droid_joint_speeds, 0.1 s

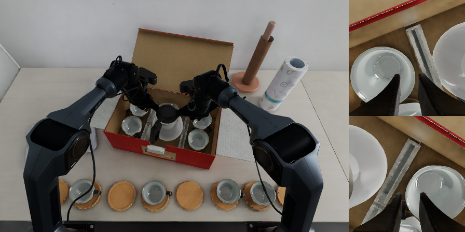R joints 30 119 -96 1 64 12, 394 -90 97, 13 5 -99, 27 -96 -1, 19. L joints -23 125 -106 -4 65 13, 445 106 97, 16 -12 -98, -57 -82 1, 20. Camera 0 -1 718, 54 -1 -84, -1 -100 1

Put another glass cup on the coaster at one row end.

[0.00, 0.21, -0.19, 0.02, 0.19, 0.01, 0.80, -0.02, 0.20, -0.17, 0.01, 0.16, 0.04, 0.80]
